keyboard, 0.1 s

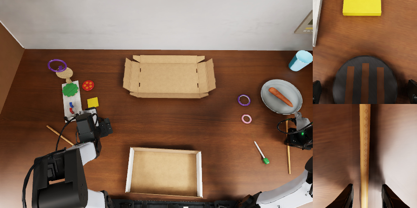R 557 854 209, 0 100 1, 98 0 -21, 31. L -278 855 298, -18 76 63, 96 0 27, 89. Camera 868, -1 91 42, 100 1 0

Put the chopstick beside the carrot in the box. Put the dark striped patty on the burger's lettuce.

R> x1
